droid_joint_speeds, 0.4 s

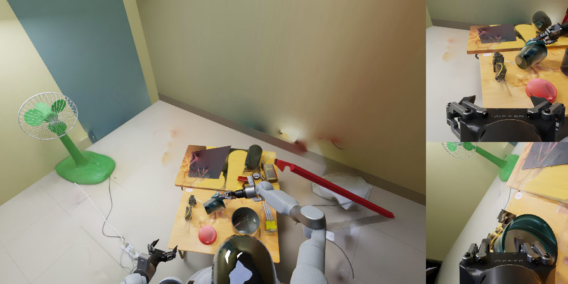R joints 1 66 -68 48 108 -37 -43, 585 69 103, 3 93 -37, 38 -35 -86, 44. L joints 115 -82 -73 -137 -13 34 46, 300 313 161, 79 -24 -57, -28 -96 2, 102. Camera -128 44 1321, 70 3 -72, 2 -100 -3

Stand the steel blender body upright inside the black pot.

[0.05, 0.05, -0.13, -0.02, 0.10, 0.05, 0.00, 0.56, 0.00, 0.00, 0.00, 0.00, 0.00, 0.00, 0.00, 0.00]
